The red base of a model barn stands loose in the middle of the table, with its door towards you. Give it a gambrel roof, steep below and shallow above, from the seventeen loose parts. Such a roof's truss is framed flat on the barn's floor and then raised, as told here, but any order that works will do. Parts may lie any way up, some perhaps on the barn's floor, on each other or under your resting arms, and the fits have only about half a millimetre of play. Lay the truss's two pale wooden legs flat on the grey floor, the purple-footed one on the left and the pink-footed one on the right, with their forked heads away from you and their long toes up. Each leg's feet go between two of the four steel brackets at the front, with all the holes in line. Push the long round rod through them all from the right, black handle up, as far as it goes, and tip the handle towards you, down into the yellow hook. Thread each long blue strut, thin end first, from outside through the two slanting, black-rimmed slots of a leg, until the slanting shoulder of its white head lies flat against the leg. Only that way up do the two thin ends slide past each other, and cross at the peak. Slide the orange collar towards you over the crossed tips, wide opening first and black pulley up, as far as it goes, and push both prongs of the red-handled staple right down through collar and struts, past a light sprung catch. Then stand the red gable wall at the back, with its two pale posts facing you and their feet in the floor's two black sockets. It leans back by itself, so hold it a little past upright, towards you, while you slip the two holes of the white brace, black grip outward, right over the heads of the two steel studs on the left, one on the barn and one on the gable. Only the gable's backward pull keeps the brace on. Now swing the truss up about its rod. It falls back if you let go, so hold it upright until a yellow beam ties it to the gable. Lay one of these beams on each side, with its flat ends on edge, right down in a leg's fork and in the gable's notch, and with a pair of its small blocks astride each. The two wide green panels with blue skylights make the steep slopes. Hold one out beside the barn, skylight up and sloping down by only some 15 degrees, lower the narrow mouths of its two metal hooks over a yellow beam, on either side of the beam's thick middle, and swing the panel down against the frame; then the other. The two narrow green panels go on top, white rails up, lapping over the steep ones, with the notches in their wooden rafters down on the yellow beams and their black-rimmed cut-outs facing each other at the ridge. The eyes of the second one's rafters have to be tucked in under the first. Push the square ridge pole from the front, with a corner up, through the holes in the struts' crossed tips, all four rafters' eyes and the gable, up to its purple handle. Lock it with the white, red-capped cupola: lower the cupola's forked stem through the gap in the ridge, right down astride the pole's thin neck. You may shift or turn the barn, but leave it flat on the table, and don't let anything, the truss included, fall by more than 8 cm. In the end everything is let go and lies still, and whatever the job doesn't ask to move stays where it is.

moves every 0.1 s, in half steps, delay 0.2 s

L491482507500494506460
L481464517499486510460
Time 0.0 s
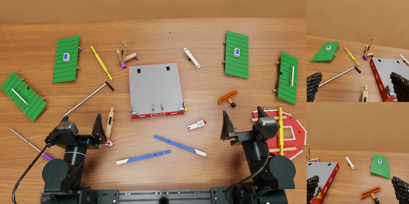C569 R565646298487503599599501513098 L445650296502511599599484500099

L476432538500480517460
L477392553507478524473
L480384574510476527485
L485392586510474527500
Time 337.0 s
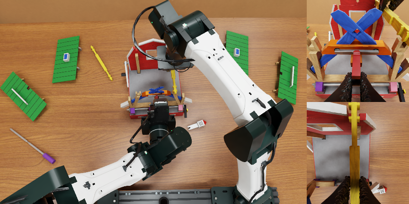C569 R515647337499596528600499507011 L501661309495534594600499506009

R502530494492502499490
R502530494494502500490
R502530494492502499490
R506520496496504501490
R509512499
R511508498497504501490
R509504499
R510504497
R510502497
R510502495
R510502495
R510502495
R510500495499506502490
R510500495
R508502494
R508502496
R506502500
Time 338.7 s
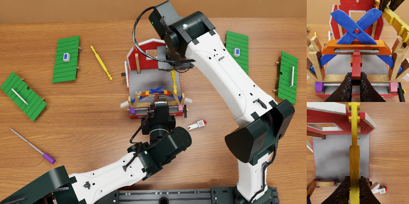C569 R515647336499596528600499506011 L501661309495535594600499506009

R506502500
R506502500
R506502500
R504502499
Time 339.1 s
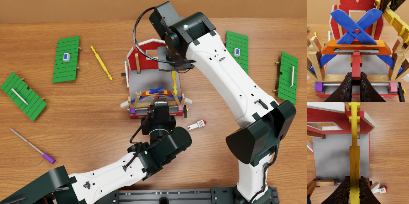C569 R515647336499596528600500506011 L501661309495535594600499506009

R504502499
R504502499
R504502499
R504500501
R504496501
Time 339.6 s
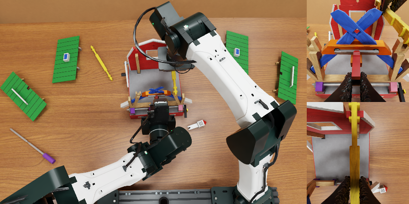C569 R515648336499596528600499506011 L501661309494534594600500506009

R504496501
R504496501
R504496501
R504496501
R504496501
R503496503
R503496503
R501496503
R501496503
R501496503
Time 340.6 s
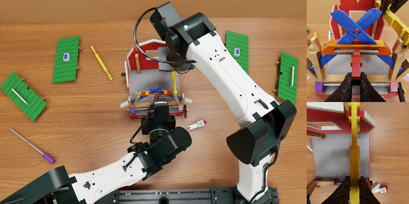C569 R515648336498596527600500505011 L501661309494534594600500506009

R501496503
R501496503
R501496503
R501496503
R501496503
R501496503
R501496503
R501498503
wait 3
R500502500500498500490
R500502500
R499504497
R499506497
R501508498
R501510498
R501512498
R501514496
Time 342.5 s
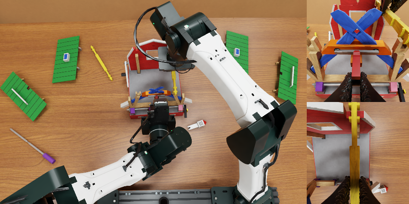C569 R515648336498596528600500505011 L501661309494534594600500506009

R501518496
R499522496496498499490
R501528496494498498490
R499528496492498497490
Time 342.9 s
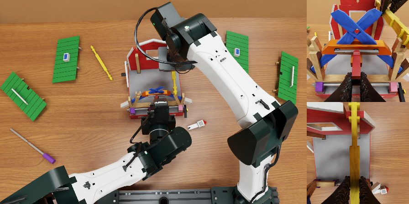C569 R515648336498596529600501505011 L501661309494534594600499506009

R499528496492498497490
R501526496494498498490
R501526496494498498490
R502526494492498497490
R501520496494498498490
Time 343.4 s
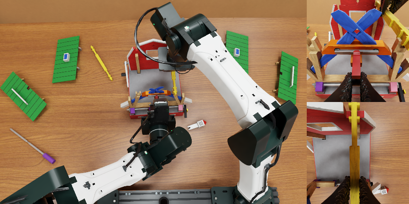C569 R515649336498596528600501505011 L501661309494534594600499506009

R501516496
R501516496
R501512498
R501510498
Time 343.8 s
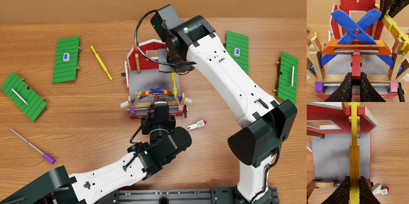C569 R515650336498596527600501506011 L501661309495534594600499506009

R501510498
R501510498
R501510498
R501508498
R501508496
R500502500498500499490
R499496502502500501490
R499496504
hold
R500496500500500500516
R500498500500500500515
R499496502502500501512
R489488500
R489488500
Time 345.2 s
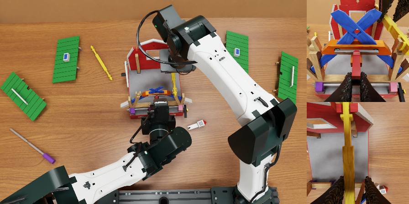C569 R517651336499597526600500504025 L501661309495534594600499506009

R489488500
R489488500 L500500500502500501515
R489488500 L500500500502500501515
R494488500 L500500500499500502511
R494488500 L504502499
R494490498 L504500499
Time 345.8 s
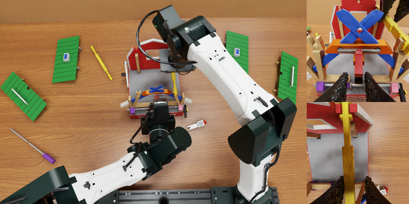C569 R517651336499596527600500504025 L501661309493534594600500507023

R494490498 L506500500
R492472493 L506490483502500494500
R489452488 L506478464504498489500
R486432480502498505500 L507470450504498489500
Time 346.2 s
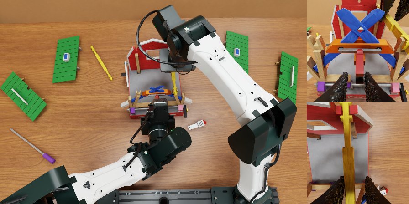C569 R517651336499596527600500504025 L500661309493534594600501507023

R484428479501498509500 L511464445505498485500
R472444477496496522500 L509446457500500481500
R457456483494494536500 L508424471496502475500
R452472481490492539500 L501400503498498470500
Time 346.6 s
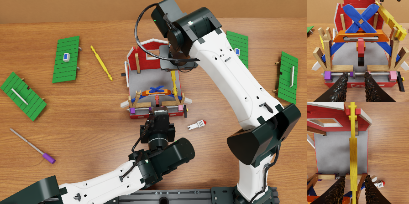C569 R516640333497596528600501506025 L499660300493537593600505506023

R450470485494492542500 L500400525499498468500
R453466483496492541500 L489412537496496475500
R471472481493494532500 L494440528495500483500
R475476481492494529535 L491444531496500486511
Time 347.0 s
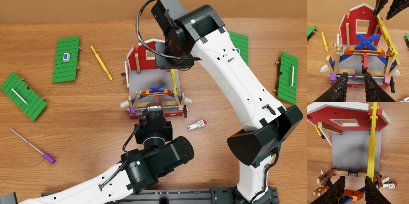C569 R508639332480595525598518510025 L496646302493539592599494511023

R473478486493494532535 L480444538494498492511
R473476486494494534516 L468434548494496492505
R481476487494494528500 L484442535499500491500
R484474486494494528500 L478452533496502492500
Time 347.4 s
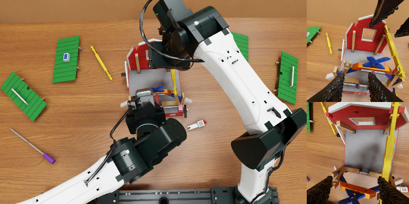C569 R503637331467592522594531513060 L490640308489542590598490517033

R481472487496494528500 L465460534493500495500
R479472486496492530500 L449456543493498495500
R488474485496494524500 L473458529498502495500
R493476489498496518500 L472476526494504498500
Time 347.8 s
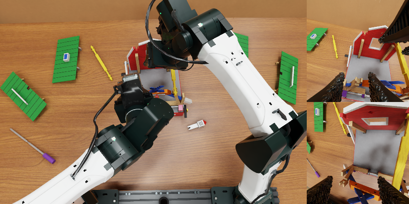C569 R500636330456588521590541516060 L482636315484546587597489523033

R496478492498498516500 L462492531489504500500
R497476497501498515500 L444498540485500501500
R501480496500498513500 L469492529490504499500
R504482495499500510500 L483504536488504498500
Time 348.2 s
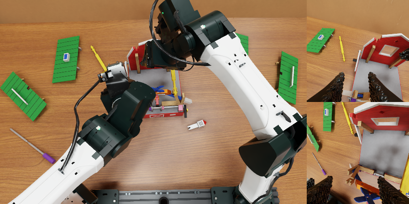C569 R498634330451585520587546518060 L471636319479550584595492529033

R504484495499500510500 L482520546484504498500
R504484495499500508500 L471532560479500499500
R506484496497500508500 L482520545486502497500
R506484496497500508500 L492520548489502496500
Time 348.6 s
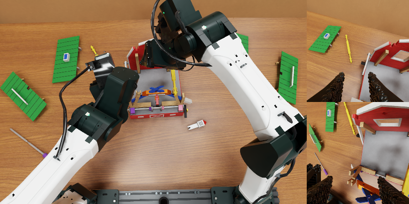C569 R498634330449584521586547518060 L464640326475557578594494534033

R504486495498500506500 L491522556489502494500
R502490494 L482532570485498495500
R500496494 L492522554489500494500
L494522553492502493500
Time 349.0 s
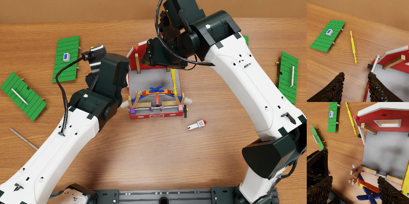C569 R498632330447582521585550518060 L459646333472564571592497539033

L491528556490500492500
L483540566487498493500
L493530550489500494500
L495532549490502492500
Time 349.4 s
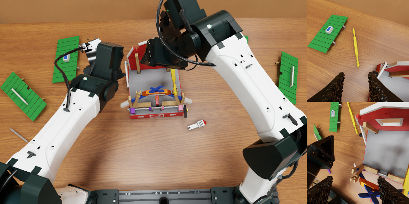C569 R498632329447582520584551518060 L454653341470570565590498543033

L493536555491500490500
L486550563488498492500
L493542544490500492500
L495542543490500492500
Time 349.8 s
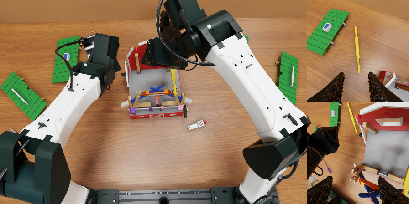C569 R498632329447582520584550518060 L451661349470575559589499546033

L496544547491500490500
L490558558489498490500
L494550540491498490500
L498548535491498490500
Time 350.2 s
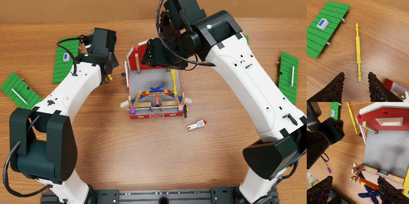C569 R498632329447582520584550518060 L448669355470579553587500549033

L500542536493500491500
L499544538493498489500
L498546531493498491500
L501534526494498492500
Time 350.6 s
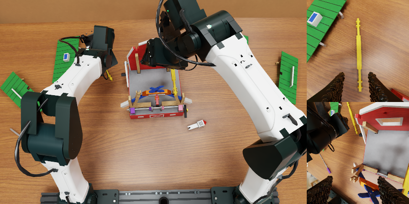C569 R498632329447582520584550518060 L445678359471583548587501550033

L503526522496498492500
L503520520498498493500
L504520518498498493500
L505522517498498493500
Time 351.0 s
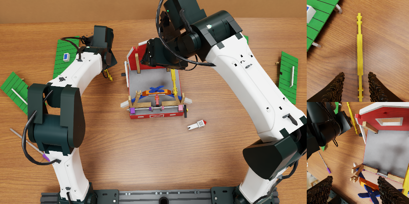C569 R498632329447582520584550518060 L444683361471585545586502551033

L505520517498498495500
L503520516498498495500
L502520518498498495500
L503514516498500493500
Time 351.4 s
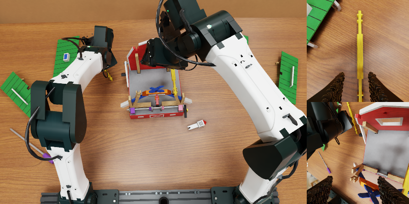C569 R498632329447582520584550518060 L444686362471586543586503552033

L504508512500500494500
L507504511
L509504512
L509504512
